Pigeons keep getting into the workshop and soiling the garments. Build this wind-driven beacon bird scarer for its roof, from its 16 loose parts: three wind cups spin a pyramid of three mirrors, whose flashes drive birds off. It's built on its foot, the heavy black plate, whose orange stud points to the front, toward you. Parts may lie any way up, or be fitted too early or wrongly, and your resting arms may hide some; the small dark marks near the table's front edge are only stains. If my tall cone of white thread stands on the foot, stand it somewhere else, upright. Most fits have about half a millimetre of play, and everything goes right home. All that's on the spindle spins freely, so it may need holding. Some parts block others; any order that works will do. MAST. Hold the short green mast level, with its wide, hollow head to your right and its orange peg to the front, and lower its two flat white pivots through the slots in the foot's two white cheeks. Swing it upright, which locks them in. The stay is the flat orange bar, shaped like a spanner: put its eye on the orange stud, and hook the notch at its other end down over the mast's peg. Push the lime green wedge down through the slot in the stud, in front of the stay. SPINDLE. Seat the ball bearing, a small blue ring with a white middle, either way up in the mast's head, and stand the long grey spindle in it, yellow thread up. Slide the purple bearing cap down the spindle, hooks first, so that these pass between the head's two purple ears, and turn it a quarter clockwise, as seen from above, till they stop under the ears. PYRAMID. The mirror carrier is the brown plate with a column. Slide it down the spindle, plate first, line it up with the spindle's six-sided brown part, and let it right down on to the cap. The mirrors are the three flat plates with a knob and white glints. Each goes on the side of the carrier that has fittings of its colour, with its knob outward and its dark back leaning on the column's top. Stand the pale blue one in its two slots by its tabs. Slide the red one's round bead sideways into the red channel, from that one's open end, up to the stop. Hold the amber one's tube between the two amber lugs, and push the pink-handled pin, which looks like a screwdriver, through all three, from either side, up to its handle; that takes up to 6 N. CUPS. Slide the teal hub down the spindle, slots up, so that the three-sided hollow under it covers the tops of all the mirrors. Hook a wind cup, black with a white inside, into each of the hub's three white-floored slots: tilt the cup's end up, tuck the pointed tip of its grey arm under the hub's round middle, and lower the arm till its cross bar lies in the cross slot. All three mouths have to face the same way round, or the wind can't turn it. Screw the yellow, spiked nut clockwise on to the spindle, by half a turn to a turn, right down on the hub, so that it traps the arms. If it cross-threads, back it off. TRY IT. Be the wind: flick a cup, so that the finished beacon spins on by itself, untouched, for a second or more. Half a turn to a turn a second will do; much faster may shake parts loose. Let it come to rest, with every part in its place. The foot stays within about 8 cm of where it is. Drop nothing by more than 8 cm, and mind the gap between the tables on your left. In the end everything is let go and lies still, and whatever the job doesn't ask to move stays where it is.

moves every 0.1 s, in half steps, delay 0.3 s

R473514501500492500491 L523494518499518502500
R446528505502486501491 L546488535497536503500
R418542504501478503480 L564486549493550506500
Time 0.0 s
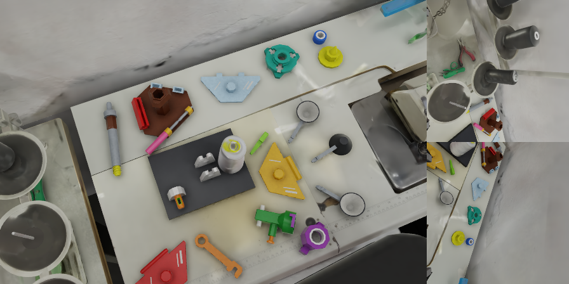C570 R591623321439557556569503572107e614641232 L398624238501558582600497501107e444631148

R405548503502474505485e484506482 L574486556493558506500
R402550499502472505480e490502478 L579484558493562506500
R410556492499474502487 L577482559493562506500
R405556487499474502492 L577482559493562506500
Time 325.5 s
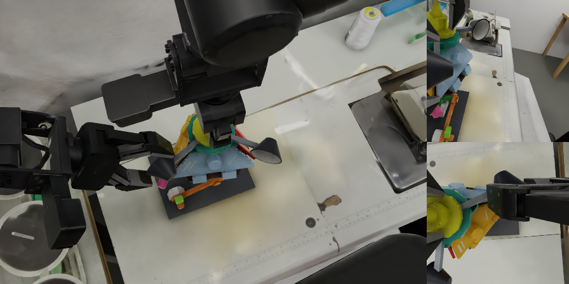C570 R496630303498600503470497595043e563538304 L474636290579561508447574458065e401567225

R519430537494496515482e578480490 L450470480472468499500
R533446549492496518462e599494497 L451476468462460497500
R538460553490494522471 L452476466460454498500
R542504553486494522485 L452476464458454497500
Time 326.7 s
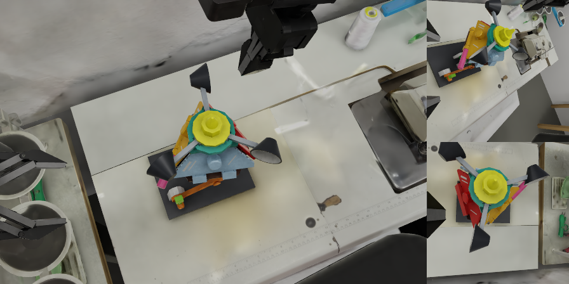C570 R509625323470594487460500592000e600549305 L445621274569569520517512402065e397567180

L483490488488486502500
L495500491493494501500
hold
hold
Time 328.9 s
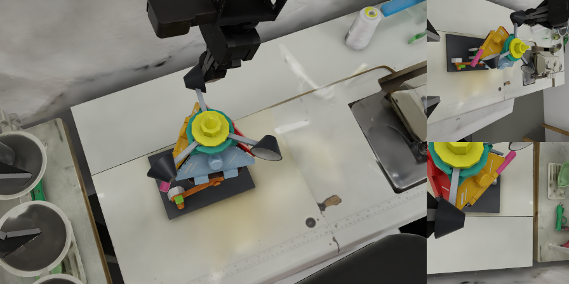C570 R481637322470594486462501592000e573552311 L441617271567571522531500405065e399565174

R426404475
R454430485
R482468497
R490486498
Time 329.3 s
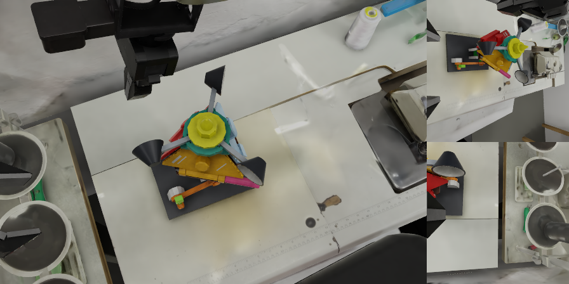C570 R463623312470594485460501592000e557549308 L441617271567571522531500405065e399565174

R498496499
hold
hold
hold
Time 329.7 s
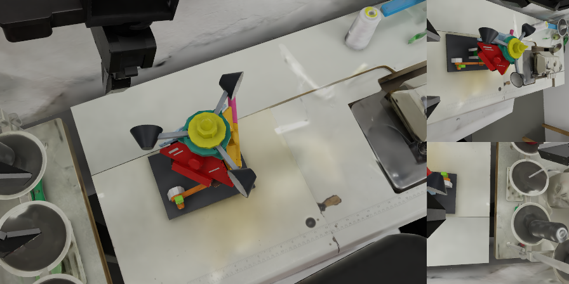C570 R461619312470594486460501592000e553546306 L441617271567571522531500405065e399565174

hold
hold
hold
hold
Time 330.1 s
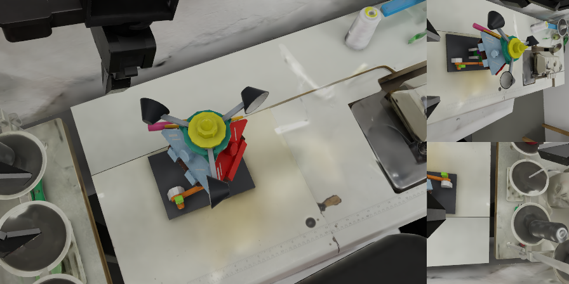C570 R460619312470594486461501592000e553546306 L441617271567571522531500405065e399565174

hold
hold
hold
hold
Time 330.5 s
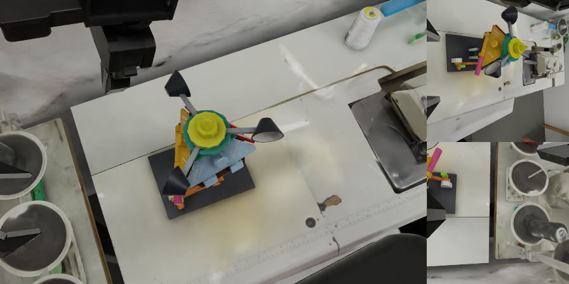C570 R460619312470594486461501592000e553545306 L441617271567571522531500405065e399565174

hold
hold
hold
hold
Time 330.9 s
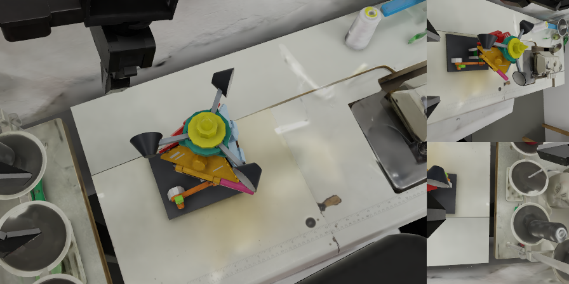C570 R460619312470594486461501592000e553545306 L441617271567571522531500405065e399565174

hold
hold
hold
hold
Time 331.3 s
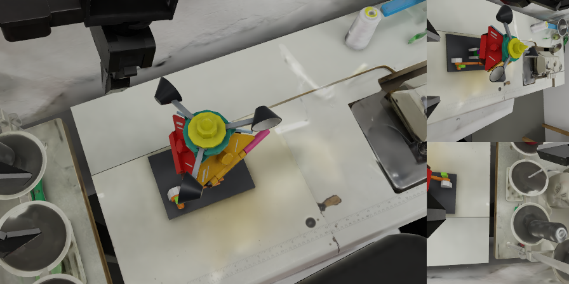C570 R460619312470594486461501592000e553545306 L441617271567571522531500405065e399565174

hold
hold
hold
hold
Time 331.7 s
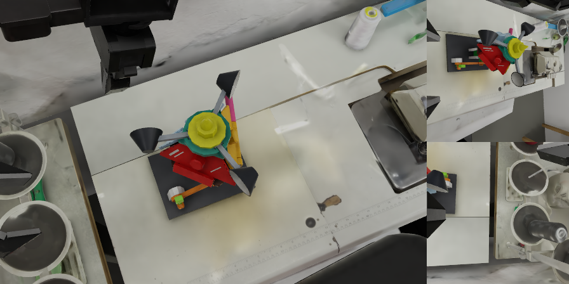C570 R460619312470594486461501592000e553545306 L441617271567571522531500405065e399565174

hold
hold
hold
hold
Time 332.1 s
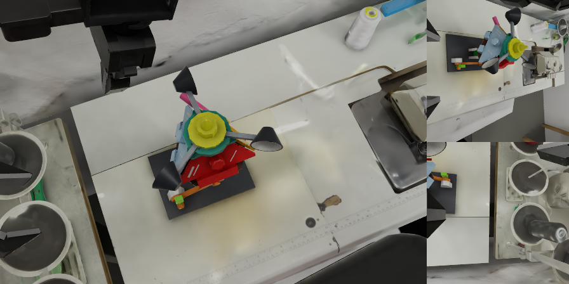C570 R460619312470594486461501592000e553545306 L441617271567571522531500405065e399565174

hold
hold
hold
hold
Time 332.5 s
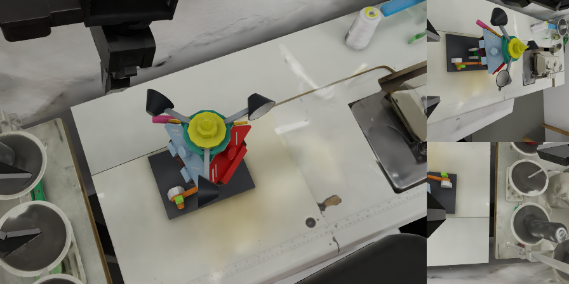C570 R460619312470594486461501592000e553545306 L441617271567571522531500405065e399565174

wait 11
R500492500502500501522
R500482500502500501522
R500478500501500503537
R500480500499500502525
R502486501500500500522
R501490503500500500512
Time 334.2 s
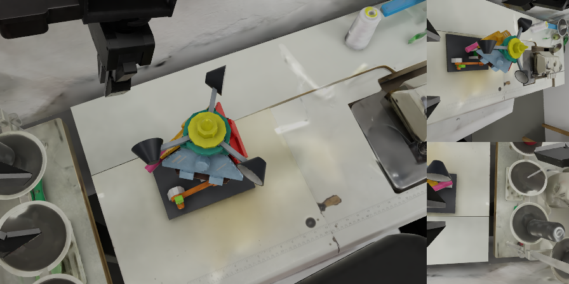C570 R460616312469594486461500592032e554544305 L441617271567571522531500405065e399565174

R500494500500500500507
hold
hold
hold
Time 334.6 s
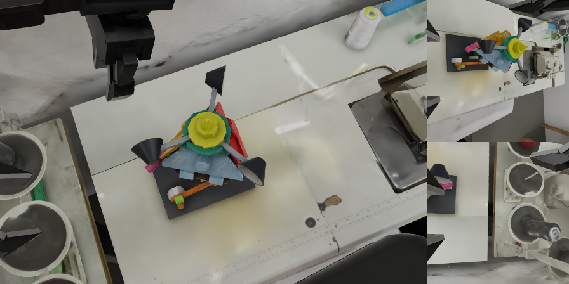C570 R461614312469594486461500592049e554543305 L441617271567571522531500405065e399565174

hold
hold
hold
hold
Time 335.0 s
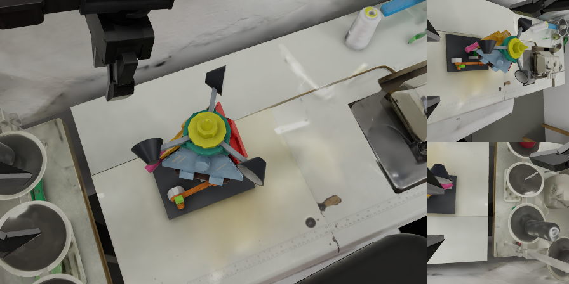C570 R461614312469594486461500592049e554543305 L441617271567571522531500405065e399565174

hold
hold
hold
hold
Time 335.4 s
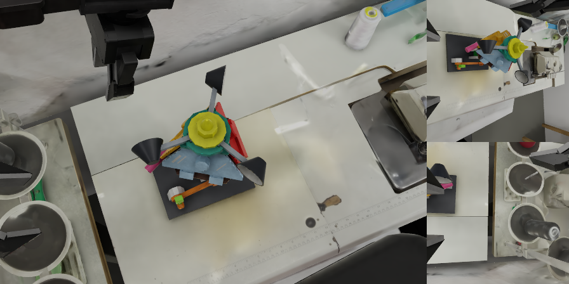C570 R460614312469594486461500592049e554543305 L441617271567571522531500405065e399565174

hold
hold
hold
hold
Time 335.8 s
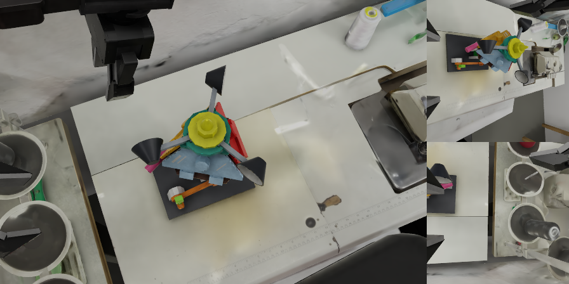C570 R460614312469594486461500592049e554543305 L441617271567571522531500405065e399565174

done
